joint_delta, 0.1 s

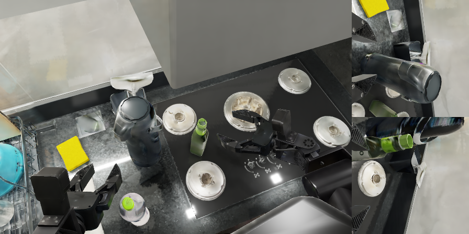R joints 24 -15 -13 -124 -7 23 40, 424 -216 148, 77 52 -37, 56 -83 -1, 91. L joints 4 23 20 -151 89 88 38, 376 153 256, 69 -38 -61, -40 -91 11, 57. Camera 143 56 861, 44 -17 -88, -37 -93 0

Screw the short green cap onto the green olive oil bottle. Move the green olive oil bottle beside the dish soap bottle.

R513504530562508399517501 L486582470509669463641499
